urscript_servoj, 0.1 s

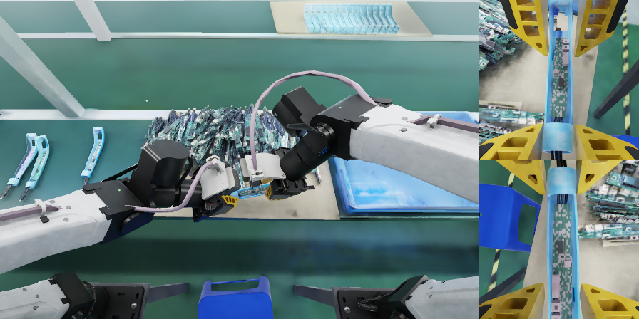R joints 35 97 69 -52 -24 -66, 240 -61 105, -10 43 -90, 98 22 -1, 24. L joints -39 83 33 9 30 22, 222 21 99, 19 -80 -57, -97 -24 1, 20. Camera 57 -1 559, 49 1 -87, 2 -100 -1
servoj([0.6028, 1.6998, 1.2095, -0.9065, -0.4223, -1.1435]) # right
rq_move(191) # right
servoj([-0.6889, 1.4420, 0.5697, 0.1605, 0.5305, 0.3836]) # left
rq_move(200) # left

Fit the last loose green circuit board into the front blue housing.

servoj([0.6004, 1.6712, 1.3518, -0.9857, -0.4229, -1.1442]) # right
rq_move(194) # right
rq_move(233) # left
